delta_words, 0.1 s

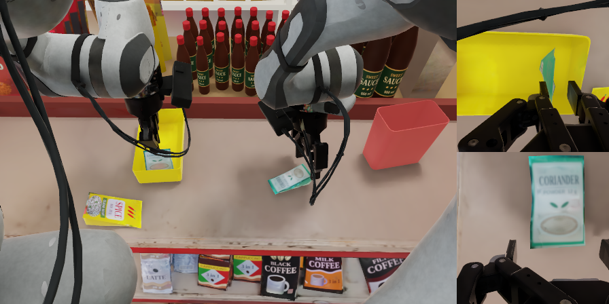R 175 670 487, 7 95 -30, -20 31 93, 88. L -181 612 517, 0 100 -6, 8 -6 -99, 26. Camera 716, -1 78 63, 100 2 0

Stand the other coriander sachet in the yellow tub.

R down 8 near 1 tipaway 1 L right 1 up 19 away 1 tipaway 0
